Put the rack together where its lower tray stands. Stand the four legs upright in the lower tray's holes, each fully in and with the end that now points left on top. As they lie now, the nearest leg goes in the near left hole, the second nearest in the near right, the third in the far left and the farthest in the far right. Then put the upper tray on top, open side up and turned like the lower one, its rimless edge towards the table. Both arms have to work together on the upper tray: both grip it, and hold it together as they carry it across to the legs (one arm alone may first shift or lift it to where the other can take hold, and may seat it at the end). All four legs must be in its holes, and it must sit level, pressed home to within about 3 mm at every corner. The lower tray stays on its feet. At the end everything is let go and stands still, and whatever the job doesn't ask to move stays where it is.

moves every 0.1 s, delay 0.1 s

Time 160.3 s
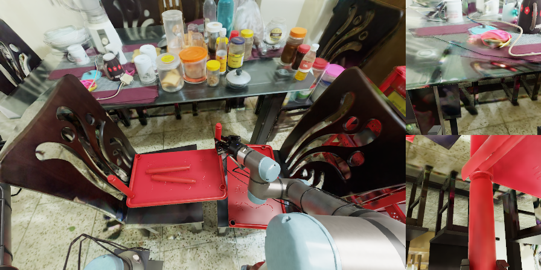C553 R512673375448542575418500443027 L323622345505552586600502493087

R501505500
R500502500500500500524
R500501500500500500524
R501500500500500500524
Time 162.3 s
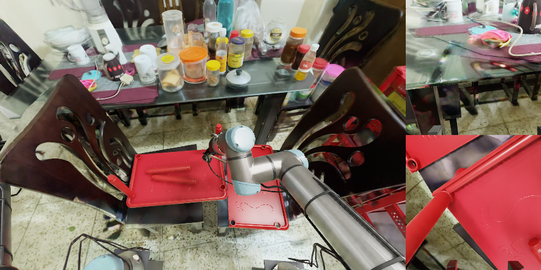C553 R498666355473587540450523417051 L323622345505552586600502493087

R436496484483480461500
R430499485483480461495
R426502485483480461495
R421505486483480461493
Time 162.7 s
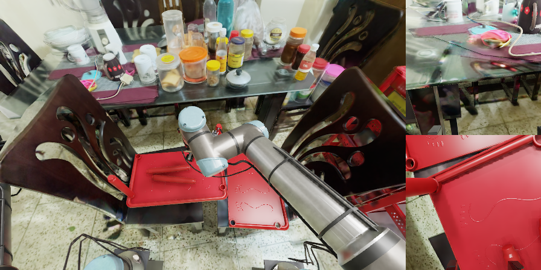C553 R483666352498597523472522407051 L323622345505552586600502493087

R417507486483480461490
R417508487483480462494
R418509487483481463500
R430508488486484469500
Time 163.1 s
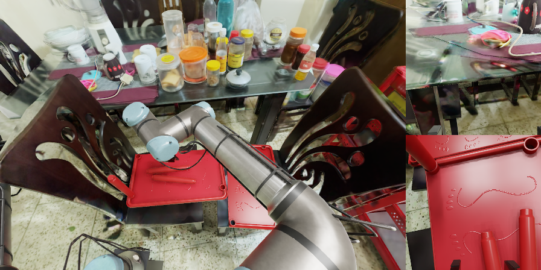C553 R464667349526596510493513401043 L323622345505552586600502493087

R441507490488486474500
R460505492492491482500
R475503494495494489500
R487502496498497494500
